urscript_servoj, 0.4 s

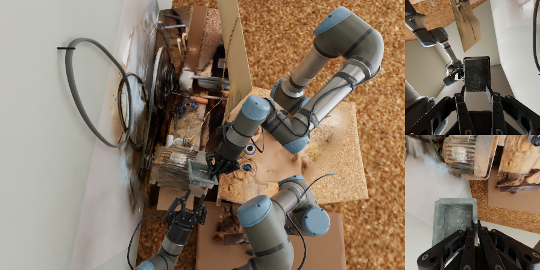R joints -43 -80 -108 -37 100 143, 450 109 519, 34 61 -71, -94 14 -32, 8. L joints -62 -129 -63 -194 53 39, 509 180 523, -34 -89 32, 91 -22 36, 53. Camera 487 198 1403, 2 -26 -97, -100 -7 0
servoj([-0.7439, -1.3961, -1.8921, -0.6378, 1.7407, 2.4907]) # right
rq_move(232) # right
servoj([-1.0859, -2.2510, -1.0923, -3.3779, 0.9196, 0.6725]) # left
rq_move(100) # left

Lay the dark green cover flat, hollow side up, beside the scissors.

servoj([-0.8801, -1.5032, -1.7200, -1.1012, 1.6461, 2.5273]) # right
rq_move(255) # right
servoj([-1.1172, -2.1138, -0.9758, -2.8435, 0.9147, 0.1165]) # left
rq_move(99) # left
